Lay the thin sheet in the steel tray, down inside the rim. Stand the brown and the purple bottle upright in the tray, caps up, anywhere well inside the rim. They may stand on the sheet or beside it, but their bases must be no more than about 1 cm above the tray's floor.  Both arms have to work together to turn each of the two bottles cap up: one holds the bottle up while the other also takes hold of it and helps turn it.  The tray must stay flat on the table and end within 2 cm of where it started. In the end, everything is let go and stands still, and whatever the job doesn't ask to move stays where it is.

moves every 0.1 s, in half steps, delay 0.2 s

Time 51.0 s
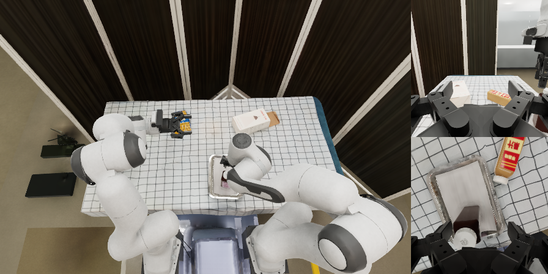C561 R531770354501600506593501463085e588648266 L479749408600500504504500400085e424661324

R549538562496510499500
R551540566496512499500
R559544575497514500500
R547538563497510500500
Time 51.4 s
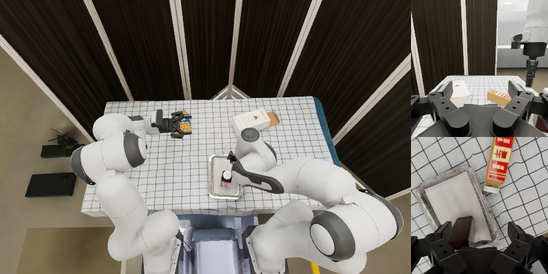C561 R539774360501600503590501456085e585647270 L479749408600500504504500400085e424661324

R551540566497512500500
R552542567497512500500
R557542571497514500500
R550538563496512499500
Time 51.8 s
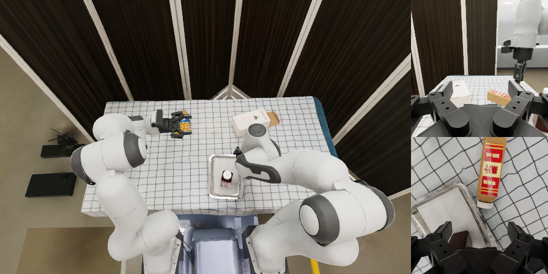C561 R548779368500600502586501449085e580645279 L479749408600500504504500400085e424661324

R547536561497510498500
R539532557498508499500
R536530552500508497500
R531528549500506497500
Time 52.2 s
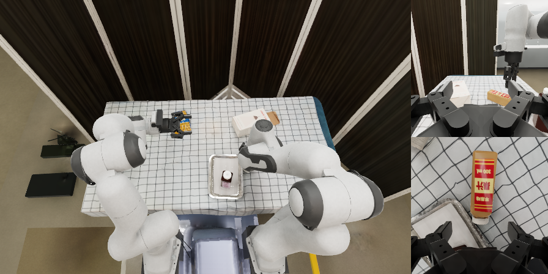C561 R555782373500600501583501444085e575645285 L479749408600500504504500400085e424661324

R526524542
R521520538498504499500
R518518536
R516516535
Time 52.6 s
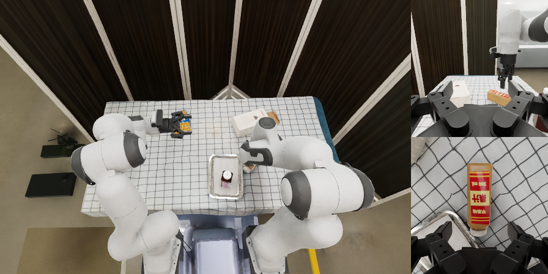C561 R559785377500600500581500441085e572645291 L479749408600500504504500400085e424661324

R516516535501502498500
R515516534
R511514531
R508512526
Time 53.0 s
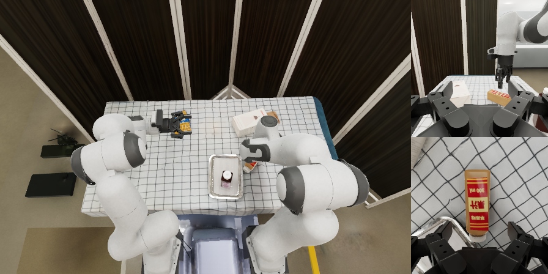C561 R561786379500600499580500439085e570645294 L479749408600500504504500400085e424661324

R505510524
R502508521
R502508521
R502506521
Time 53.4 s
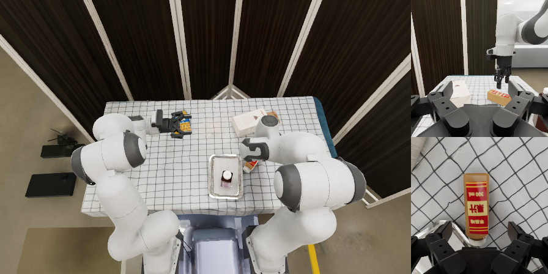C561 R562787380500600499579500439085e568646295 L479749408600500504504500400085e424661324

R501506518
R500506513
R500504507
hold
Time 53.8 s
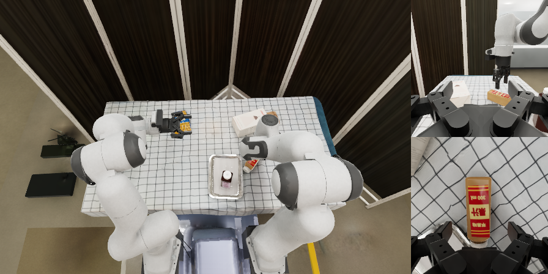C561 R562788382500600500579500439085e567646297 L479749408600500504504500400085e424661324

hold
hold
R500498497
R498498496
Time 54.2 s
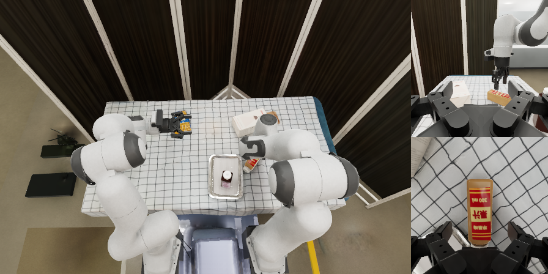C561 R563788383501600500580499440085e565646299 L479749408600500504504500400085e424661324

R498498496
R498498496
R498498496
R498498496
R498498496
R498528499 L505500496
R498558503 L509498494500500503500
R500568503 L510498493
R505586504499498494500 L516496489501498506500
R505596504498498493500 L518496486500498507500
R505592504496496492500 L521494486500498510500
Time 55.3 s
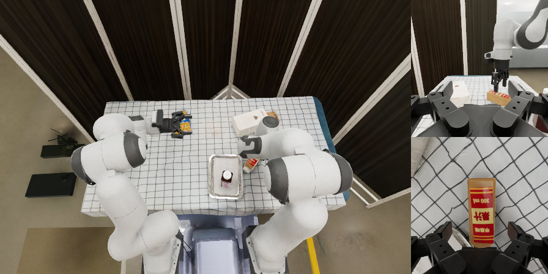C561 R562794383497600501579503439085e561648304 L480749407600500503503500400085e424661324

R511584506496496492500 L522492484499498512500
R512560511498498493460 L524490485500496513500
R509538514498498496460 L523488482500496513500
R506520515498498499460 L523488482499496514500
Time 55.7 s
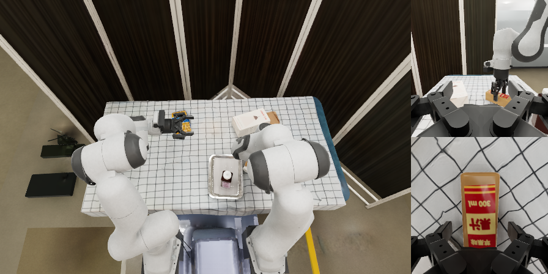C561 R562805382499600501580501440081e553652312 L483749406600501503503500400085e425660323

R502512514498500499460 L523486482498496513500
R502508511498500499460 L524486485498494513500
R500508507498500499460 L524486485496494512500
R501510506498500499460 L522486487496494512500
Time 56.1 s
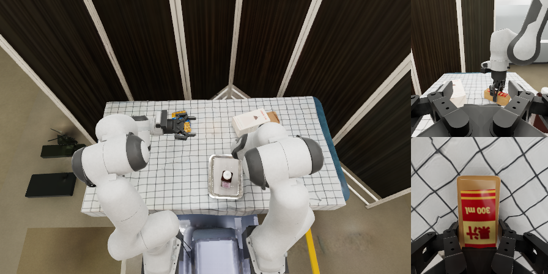C561 R562806383500600501580501440043e551654315 L486748404600505502502501400085e427658320

R501510506498500499460 L522486487496494512500
R500488503498500499460 L521486488496492512500
R500468503 L524484488494492511500
R498438503 L523484490496492509500
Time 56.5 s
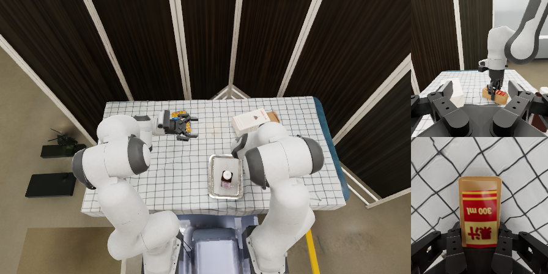C561 R562806383499600501580501440043e552654315 L488748402600509501501502400085e429656318

R493410502 L521484488496492509500
R484404498 L518486493496492509500
R461396495497514510490 L518486493496492509500
R444398495496526515490 L518486493496492509500
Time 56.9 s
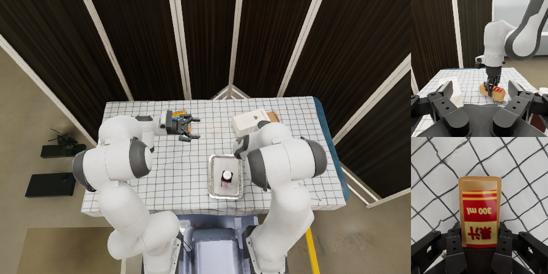C561 R564801385504600500581497441043e554652312 L490747400599512501501502400085e431654315

R446420492496524512490 L516486495497492508500
R441422495495530514490 L518486493497492508500
R437422497493536512490 L519484492497492508500
R450436497493532510490 L515486494495492506500
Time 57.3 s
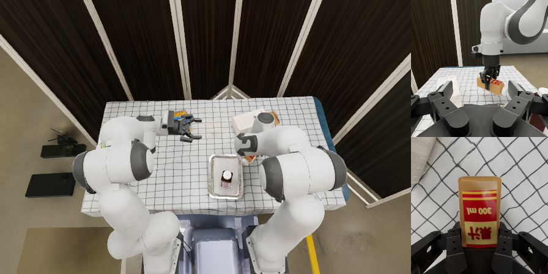C561 R559790387499600500575501434043e561648303 L492746399599514501501502400085e433653313

R444428501493534512490 L518486493494492508500
R439424501493538512490 L518486493496490509500
R447434497493532510490 L516486495497490508500
R440428500493536512490 L519484492497492508500
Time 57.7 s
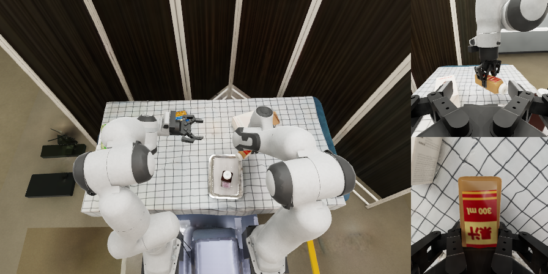C561 R551781389494600498561502421043e565646298 L494746398599517501501501400085e434652311

R434422501492540514490 L519484492496492509500
R444434498493534512490 L515486494495492506500
R438426499492536514490 L516484492497492508500
R434422501491540516490 L519484492497492508500
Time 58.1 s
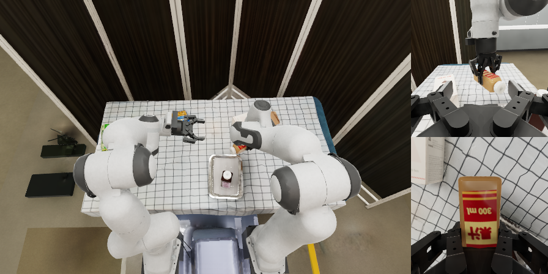C561 R545774391490599498549503413043e567646295 L496745397598519501501502400085e435651309

R445432496490534513490 L515486494497490508500
R443430499492534514490 L518486493497490508500
R445432496493534512490 L516486492495490506500
R445434496492532511490 L515486494495492506500
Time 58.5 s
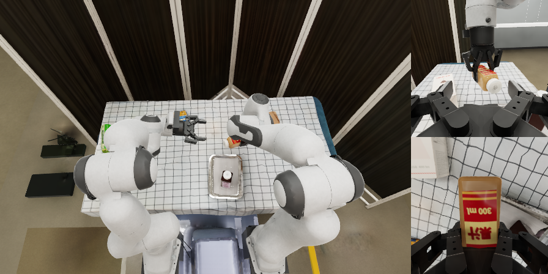C561 R537766393484599498533503406043e568645293 L498745396598521501501502400085e437650307

R459446491493524510490 L511486496495492506500
R464450491493522510490 L510486497496492505500
R469454491493520510490 L510488497496492505500
R470456490494518508490 L511488496496492505500
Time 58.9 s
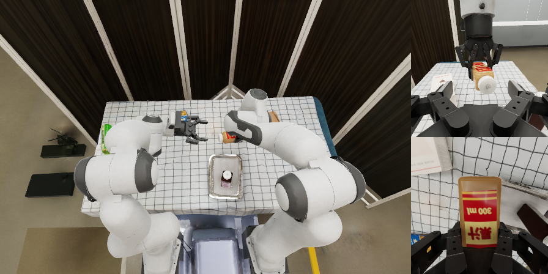C561 R531760394480598499520503402043e568645292 L499744395597523501501501400085e438649305

R471456488494516508490 L510488497496492505500
R472458487494514508490 L510488497496492505500
R474460488494514508490 L508488499496492505500
R477462488495514506490 L508488499496492505500
